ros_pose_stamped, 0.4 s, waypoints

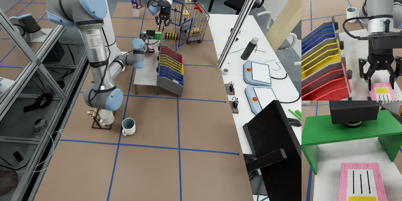R 336 -54 172, 15 69 -71, 98 -21 0, 71. L 438 6 334, -17 -62 -76, -96 26 0, 27. Camera 436 -1135 1007, -4 57 -82, 100 7 0
right_pose: {position: {x: 0.3359, y: -0.0539, z: 0.1718}, orientation: {x: -0.719, y: -0.582, z: -0.296, w: 0.237}}
right_gripper: {position: 0.0707}
left_pose: {position: {x: 0.4384, y: 0.0060, z: 0.3343}, orientation: {x: 0.571, y: -0.746, z: 0.208, w: 0.273}}
left_gripper: {position: 0.0267}

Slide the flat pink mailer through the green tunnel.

right_pose: {position: {x: 0.3269, y: -0.1544, z: 0.1826}, orientation: {x: -0.887, y: -0.262, z: -0.365, w: 0.107}}
right_gripper: {position: 0.0306}
left_pose: {position: {x: 0.4386, y: -0.1193, z: 0.2994}, orientation: {x: 0.569, y: -0.748, z: 0.205, w: 0.272}}
left_gripper: {position: 0.0455}
